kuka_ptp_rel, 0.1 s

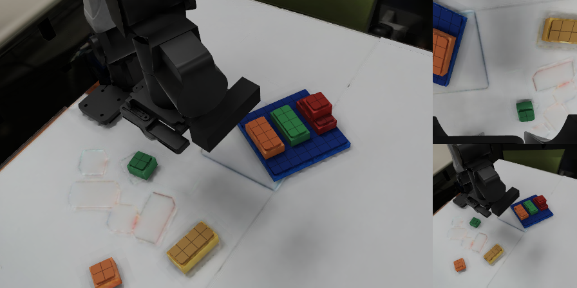R joints -22 85 60 -68 0 -19, 171 -83 93, -4 2 -100, -4 -100 -1, 54. Camera 557 -349 605, -45 42 -79, 78 61 -12

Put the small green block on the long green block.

PTP_REL {A1 -2.14, A2 -0.39, A3 -1.25, A4 0.84, A5 -0.07, A6 -3.46}
GRIP(53.5)
